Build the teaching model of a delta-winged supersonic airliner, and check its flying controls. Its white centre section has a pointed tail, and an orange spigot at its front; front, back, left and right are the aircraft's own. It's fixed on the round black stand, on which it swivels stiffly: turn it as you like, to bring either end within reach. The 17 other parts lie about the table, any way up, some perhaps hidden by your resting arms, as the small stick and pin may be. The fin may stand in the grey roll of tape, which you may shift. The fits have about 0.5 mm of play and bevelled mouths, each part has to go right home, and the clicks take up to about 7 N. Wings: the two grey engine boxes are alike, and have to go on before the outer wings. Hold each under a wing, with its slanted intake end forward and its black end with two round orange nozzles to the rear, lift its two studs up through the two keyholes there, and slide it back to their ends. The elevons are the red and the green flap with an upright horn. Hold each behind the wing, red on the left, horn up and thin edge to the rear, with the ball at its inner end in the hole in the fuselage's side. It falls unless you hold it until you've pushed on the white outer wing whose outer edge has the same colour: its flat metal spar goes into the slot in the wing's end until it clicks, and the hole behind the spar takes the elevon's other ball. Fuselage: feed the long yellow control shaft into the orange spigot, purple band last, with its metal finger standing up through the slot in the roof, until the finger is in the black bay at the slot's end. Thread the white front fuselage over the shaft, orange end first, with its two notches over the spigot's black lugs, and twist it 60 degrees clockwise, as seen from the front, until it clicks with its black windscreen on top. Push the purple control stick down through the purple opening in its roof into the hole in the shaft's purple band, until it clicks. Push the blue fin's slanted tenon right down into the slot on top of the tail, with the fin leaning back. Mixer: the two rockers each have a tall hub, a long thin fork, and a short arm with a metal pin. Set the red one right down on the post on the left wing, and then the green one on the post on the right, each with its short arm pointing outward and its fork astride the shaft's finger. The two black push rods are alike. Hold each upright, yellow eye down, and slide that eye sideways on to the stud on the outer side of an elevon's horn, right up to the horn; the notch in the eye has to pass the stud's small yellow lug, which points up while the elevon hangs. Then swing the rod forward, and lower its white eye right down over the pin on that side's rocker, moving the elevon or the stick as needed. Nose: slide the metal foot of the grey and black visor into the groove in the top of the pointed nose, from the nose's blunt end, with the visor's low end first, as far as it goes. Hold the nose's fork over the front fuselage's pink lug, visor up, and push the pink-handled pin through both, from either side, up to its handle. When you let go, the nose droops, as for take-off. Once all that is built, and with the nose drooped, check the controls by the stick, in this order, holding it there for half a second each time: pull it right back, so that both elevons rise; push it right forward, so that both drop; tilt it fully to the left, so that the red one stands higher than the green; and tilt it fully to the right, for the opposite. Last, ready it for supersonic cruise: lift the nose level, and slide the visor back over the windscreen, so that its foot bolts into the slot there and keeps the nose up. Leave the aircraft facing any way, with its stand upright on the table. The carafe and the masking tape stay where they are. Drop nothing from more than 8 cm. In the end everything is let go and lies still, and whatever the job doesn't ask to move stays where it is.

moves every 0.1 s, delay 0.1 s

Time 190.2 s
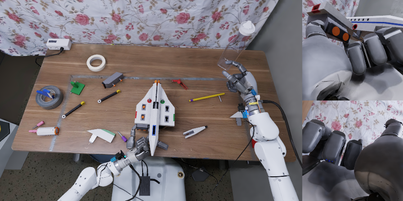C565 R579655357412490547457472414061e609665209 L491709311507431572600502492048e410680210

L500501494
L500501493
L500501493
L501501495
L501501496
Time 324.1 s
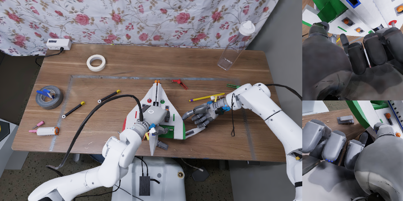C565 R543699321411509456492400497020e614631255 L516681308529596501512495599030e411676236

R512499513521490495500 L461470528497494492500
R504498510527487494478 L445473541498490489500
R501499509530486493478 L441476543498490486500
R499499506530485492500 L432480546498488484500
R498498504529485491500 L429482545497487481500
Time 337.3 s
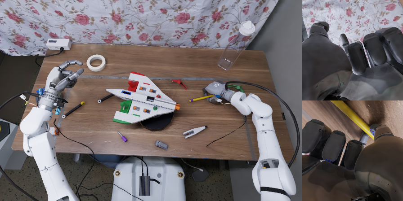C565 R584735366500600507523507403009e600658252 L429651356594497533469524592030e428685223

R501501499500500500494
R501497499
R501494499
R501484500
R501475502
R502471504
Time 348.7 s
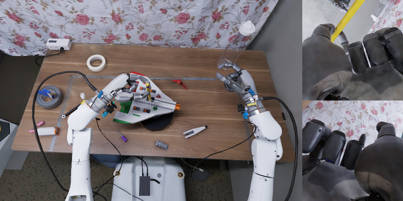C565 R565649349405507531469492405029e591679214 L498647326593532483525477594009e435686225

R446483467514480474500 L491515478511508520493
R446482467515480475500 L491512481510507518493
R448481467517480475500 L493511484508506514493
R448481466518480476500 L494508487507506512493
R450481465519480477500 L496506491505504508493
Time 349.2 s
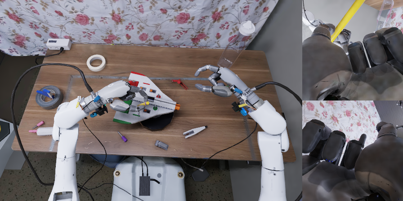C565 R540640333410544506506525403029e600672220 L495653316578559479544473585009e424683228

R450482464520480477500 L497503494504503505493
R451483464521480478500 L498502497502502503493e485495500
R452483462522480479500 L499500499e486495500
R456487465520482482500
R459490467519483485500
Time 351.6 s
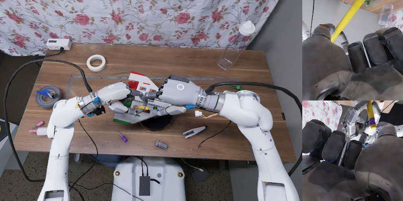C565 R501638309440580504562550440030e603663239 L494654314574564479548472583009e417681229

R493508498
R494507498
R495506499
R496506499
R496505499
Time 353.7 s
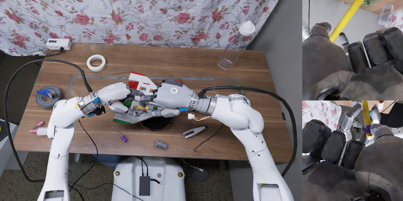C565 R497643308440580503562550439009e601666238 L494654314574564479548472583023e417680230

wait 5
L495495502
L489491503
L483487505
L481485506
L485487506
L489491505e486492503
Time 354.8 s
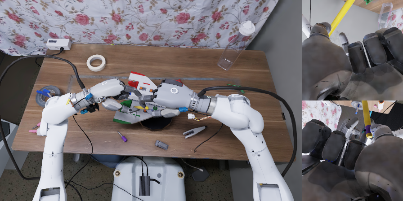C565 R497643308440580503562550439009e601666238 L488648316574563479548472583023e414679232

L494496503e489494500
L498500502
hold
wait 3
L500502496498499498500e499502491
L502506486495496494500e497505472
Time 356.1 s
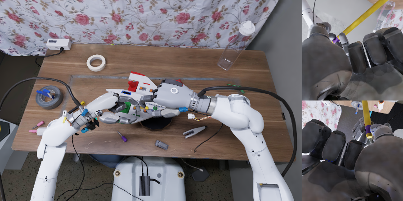C565 R497643308440580503562550439009e601666238 L488651303588542480531481593023e408678208

L501506487495498498500e498496479
L500502495
hold
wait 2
L503500498499500498500e501500497
L512502496497498492500e501499490
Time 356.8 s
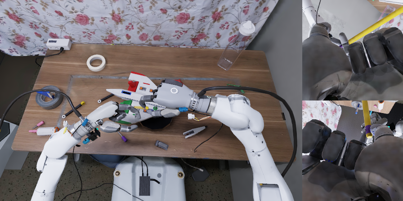C565 R497643308440580503562550439009e601666238 L488652300590539480528484595023e407676198

L523506492493497486500e502497482
L529511486488497483500e503496476
L528514485486496482500e503495474
L523514485487495485500e503494476
L516512487490497490500e502495483
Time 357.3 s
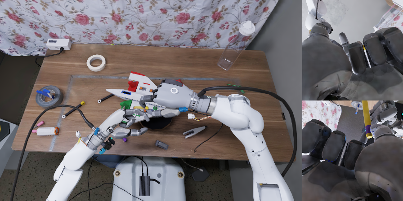C565 R497643308440580503562550439009e601666238 L498655297598511485516494599023e408675191

L508506492495500496500e501498492
L503501496
hold
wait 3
L505500503498499497500e505503501
L517501510493498490500e516510504
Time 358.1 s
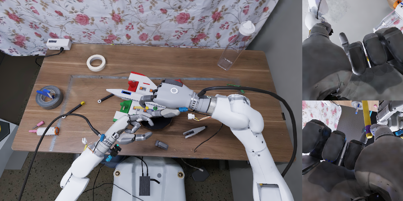C565 R497643308440580503562550439009e601666238 L501656295599505485515499599023e411676188

L533502516486497483500e527517509
L547503516483499480500e534519512
L552502510484501482500e533517514
L541501505489502488500e524512511
L521499500496501495500e511505506
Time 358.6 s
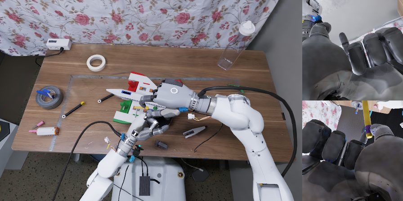C565 R497643308440580503562550439009e601666238 L519658301596476490515519597023e421681191

L506499500
hold
hold
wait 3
L504500508500503501500e502504512
L511498523501509504500e506509534
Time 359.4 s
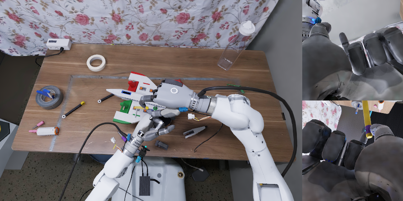C565 R497643308440580503562550439009e601666238 L521658302596475489516520597023e423683194

L511494528502509505500e507509541
L503491520503504503500e504505526
L500495507
hold
hold
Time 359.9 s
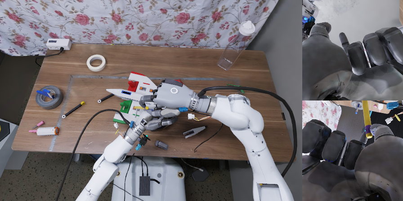C565 R497643308440580503562550439009e601666238 L524657309596480480523519595023e425685203

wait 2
L499499503501501501500e500500504
L498498508502502503500e497500512
L497498511503502504500e496500514
L497498507502501503500e497500509
L498498504
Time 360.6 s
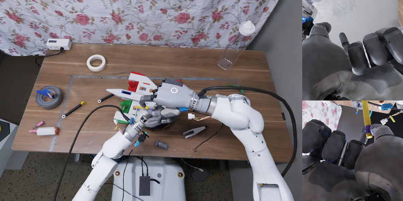C565 R497643309439580504562550439009e601666238 L524657311596484477526518595023e425685206

L497498503
L497498503
L497498502
L497498502
L498498502
L498498502
L498498502
L505496501501498500500
L511494501
L520492497
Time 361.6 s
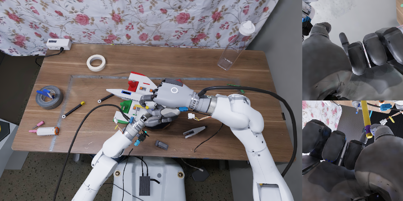C565 R497643308440580503562550439009e601666238 L525656312597485479523517596023e425685207

L526493493
L523495492
L518496493
L510498496
L505499496
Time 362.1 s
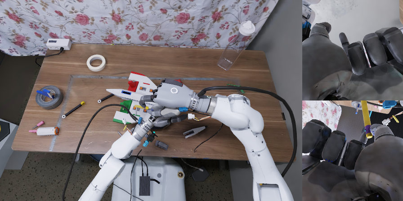C565 R497643308440580503562550439009e601666238 L533654310597485479524517596023e429686208

L503500497
L503501498
L502501498
L502501498
L502501498
L502501498
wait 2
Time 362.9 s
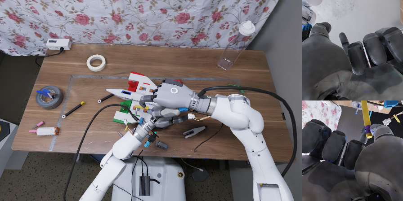C565 R497643308440580503562550439009e600666237 L534654310596485478524517596023e430686208

hold
R502499503497501502493
R504498506494503505493
R507496513488506510493
R510494516484507513493
R515495522479508516493
R518494525477509519493
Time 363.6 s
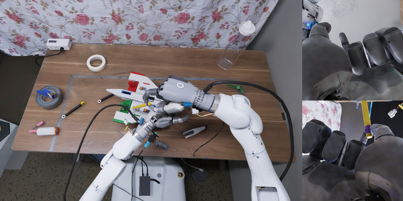C565 R501640314423563490545543422009e598670232 L534654309596485478524517596023e430686208

R524498526475511520493
R527500525474510520493
R532506524474509520493
R536509524474509520493
R541515524474510520493
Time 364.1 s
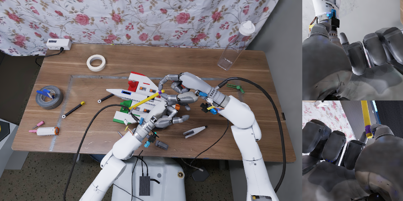C565 R514640324406529483523518404009e595675223 L534654309596485478524517596023e430686208

R545519523475511520493
R549524519475511521493
R552526516475511521493
R557531512477513521493
R561534508478515521493
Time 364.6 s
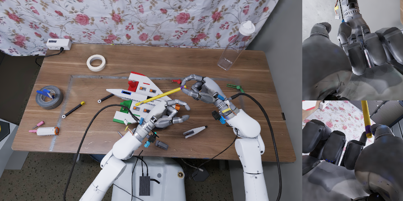C565 R537649333401486497505482402009e590679209 L534654309596485478524517596023e430686208

R562539501480515519493
R561541495482515517493
R560543489484514513493
R558544484485513510493
R558544481486512507493
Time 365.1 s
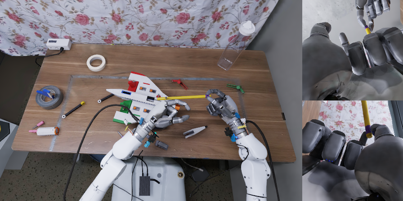C565 R568670329412462530491452413009e585679191 L534654309596485478524517596023e430686208

R557544479486512506493
R554543479486511505493
R551542478486511504493
R543538480487510503493
R536535482488509502493
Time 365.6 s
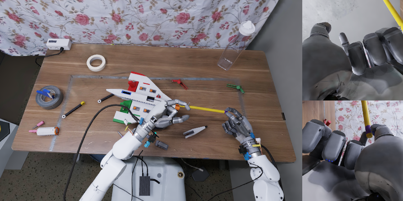C565 R590688320422465552482434427009e583677180 L534654309596485478524517596023e430686208

R513525490493505502493
R496518497497503501493
R486511502
R486507503
R492502502e500500499
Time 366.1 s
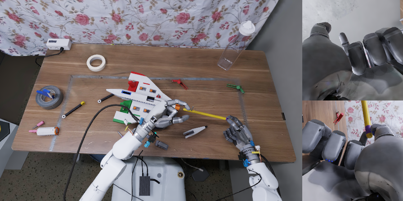C565 R590696318425467558479429433009e581676177 L534654309596485478524517596023e430686208

R497500501e502499499
hold
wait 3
R500499501
R501497503
R501497502
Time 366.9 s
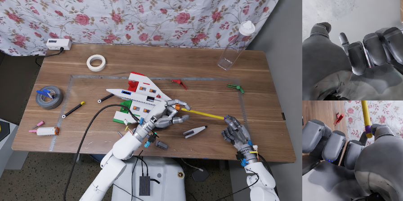C565 R589696318425467558479429433009e581676177 L534654309596485478524517596023e430686208

R500497502
R500498501
R501498501
R501498501
hold
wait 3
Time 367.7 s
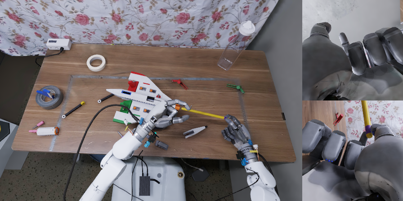C565 R589696319425467558479429433009e581676177 L534654309596485478524517596023e430686208

hold
R498501499501501501493
R496503499501501502493
R494504499
R493503500
R493501501
R493501501
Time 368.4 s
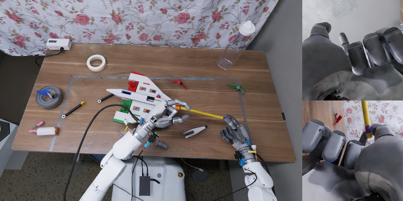C565 R588696319426465558479430432009e580677177 L534654309596485478524517596023e430686208

R492501501
R491501501
R491500501
R492501501
R492501501
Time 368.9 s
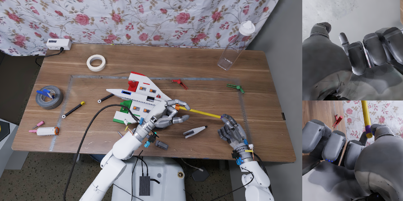C565 R585696320427466559479430432009e579677177 L534654309596485478524517596023e430686208

R490500501
R490500501
R490500501
R491501501
R491500501
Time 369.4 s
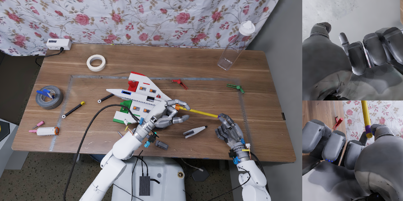C565 R582696320427466559479429432009e578677177 L534654309596485478524517596023e430686208

R490500501
R489500502
R491500501
R493500501
R493500501
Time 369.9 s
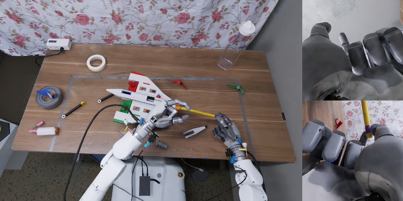C565 R579696321427466558479429432009e576678177 L534654309596485478524517596023e430686208

R492500501
R491500501
R491500501
R490500502
R490500502
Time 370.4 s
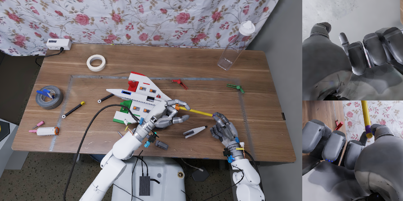C565 R576696322427466559479429432009e575678177 L534654309596485478524517596023e430686208

R490500501
R488500501
R500500500500500500493
hold
hold
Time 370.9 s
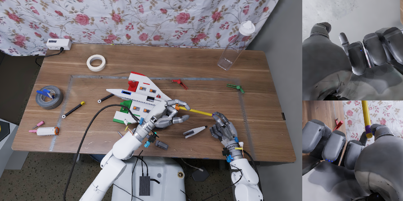C565 R576696323427466560478430433009e575678177 L534654309596485478524517596023e430686208

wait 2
R497500501
R496500501
R496500501
R496500501
R496500501
R496500500
R496500500
R496500500
R497500500
R496500500
R495500501
R494500501
R494500501
R494500501
R494500500
R494500500
R494500500
R494500500
R494500500
R494500500
R496500500
R499500499
R501500499500500500494
R503500499
R503500499
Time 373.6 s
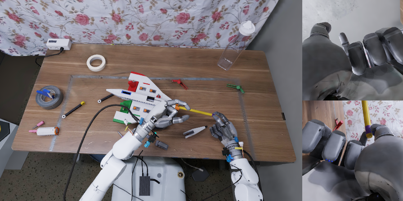C565 R576696322427466560477430433009e574678177 L534654309596485478524517596023e430686208

R502500499
R502500499
R502500499
R502500499
R502500499
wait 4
R499500499502501500494
R498500498503501500494
R494501500
R492501501
